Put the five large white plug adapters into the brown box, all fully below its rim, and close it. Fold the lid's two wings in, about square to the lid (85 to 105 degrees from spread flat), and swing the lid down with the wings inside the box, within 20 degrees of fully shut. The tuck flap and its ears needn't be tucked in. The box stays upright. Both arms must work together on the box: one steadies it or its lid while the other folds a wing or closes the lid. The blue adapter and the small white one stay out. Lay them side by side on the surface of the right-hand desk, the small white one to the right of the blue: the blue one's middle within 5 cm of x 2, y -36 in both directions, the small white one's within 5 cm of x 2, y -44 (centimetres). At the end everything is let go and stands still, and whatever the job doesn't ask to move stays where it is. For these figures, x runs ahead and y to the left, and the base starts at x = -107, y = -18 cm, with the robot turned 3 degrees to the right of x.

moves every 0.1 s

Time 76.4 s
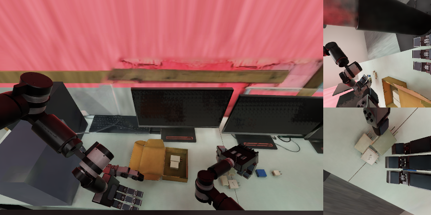C547 R589704330497593463400498502023e579640245 L476683300599499488494584447114e397588331 E500547

R446494500502470509500
R444493500502469509500
R444493499502468510500e530504476
R445493500502468510500e534505484
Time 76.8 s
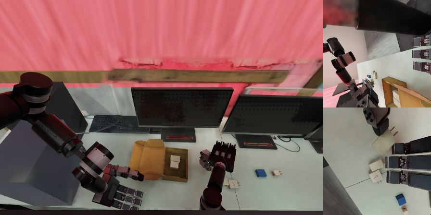C547 R564701331500594465411485457023e588641232 L476683300599499488494584447114e397588331 E500547

R445494501502469509500
R445493501502469509500
R445493501502469510500
R445493501502469510500
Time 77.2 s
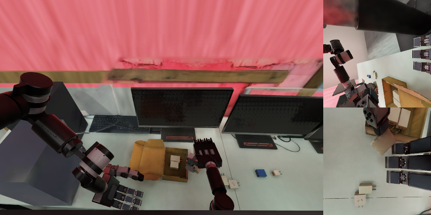C547 R541698331503595468443476422023e599643232 L476683300599499488494584447114e397588331 E500547

R444493501503468509500
R444492502503469510500
R450497502502472509500
R455502502502475508500
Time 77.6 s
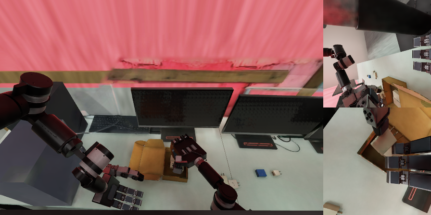C547 R518696331502596473485473405023e606646241 L476683300599499488494584447114e397588331 E500547

R474514502501485504500
R493516502501495501500e511503521
R500526502502497499500e523503535
R500526502501498498500
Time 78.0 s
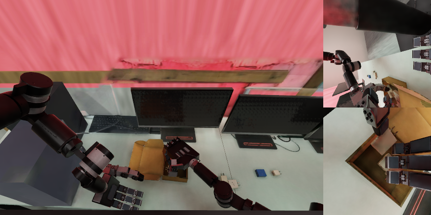C547 R513705330502596472495472404023e611647253 L476683300599499488494584447114e397588331 E500547

R505522505502499496500
R501509501501500500516e507500515
R501503501501499500516e505500508
R501500502500500500518
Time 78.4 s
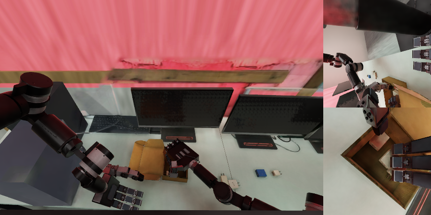C547 R513708331503596474495474404044e614647258 L476683300599499488494584447114e397588331 E500547

R501499501500500499514
hold
hold
hold
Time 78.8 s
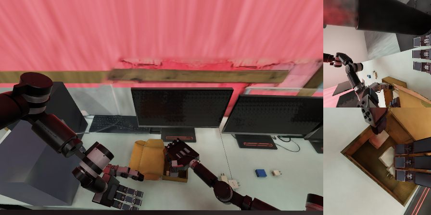C547 R514708332504596474495474404052e613647258 L476683300599499488494584447114e397588331 E500547

hold
hold
hold
hold
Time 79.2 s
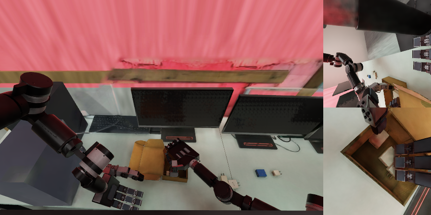C547 R514708332504596474495474404052e613647256 L476683300599499488494584447114e397588331 E500547

R500490500
R500479500
R502476485502501496516
R505478471504501491516
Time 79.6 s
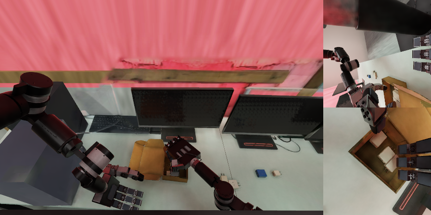C547 R516700329512597479494480402065e607646243 L476683300599499488494584447114e397588331 E500547

R506488453505501487529
R510495445508501482524
R510511461507500485514
R506523479504500492506
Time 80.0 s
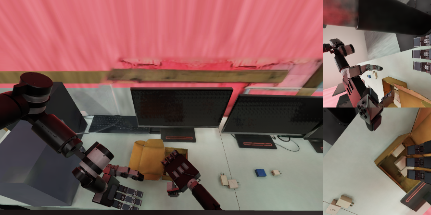C547 R518701311529595487490489401097e603641226 L476683300599499488494584447114e397588331 E500547

R505522494503500495500
R501516500
R500508501
hold
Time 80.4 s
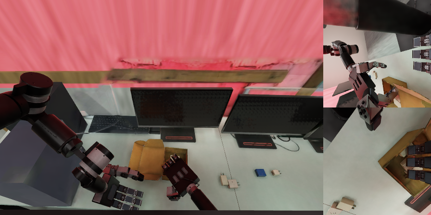C547 R519707310532594488490491401097e606643230 L476683300599499488494584447114e397588331 E500547

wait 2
R501500501
R502501502
R501502502
R501502501
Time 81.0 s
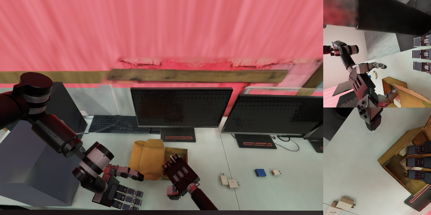C547 R519707311532594488490491401097e606643231 L476683300599499488494584447114e397588331 E500547

R502502501
R502502502
R500500500
R500500500
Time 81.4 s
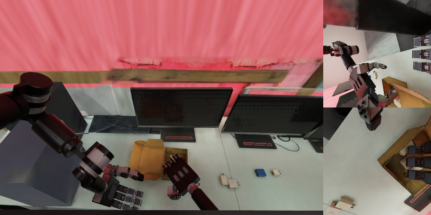C547 R519707311532594489490492401097e606644231 L476683300599499488494584447114e397588331 E500547

hold
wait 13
R500501500
R500501501
R501500502
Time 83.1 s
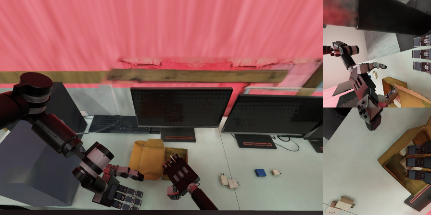C547 R520707311532594489490492401097e606644231 L476683300599499488494584447114e397588331 E500547

R501500503
R502501503
R501500503
R501500503
